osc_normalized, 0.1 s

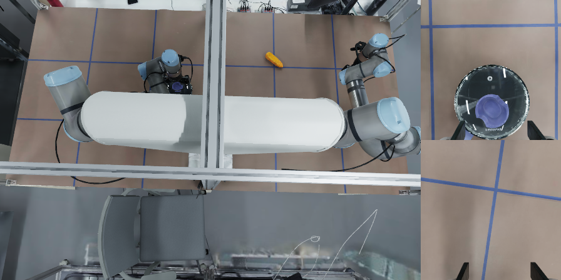R 471 -810 168, -9 -8 -99, 14 -99 6, 87. L 383 197 176, 0 0 -100, -2 -100 0, 87. Camera -248 11 1616, 21 -1 -98, 2 -100 1

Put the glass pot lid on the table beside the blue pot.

[0.000, 0.000, 0.000, 0.000, 0.000, 0.000, -0.99, 0.002, -0.001, -0.054, 0.000, 0.000, 0.000, -1.00]
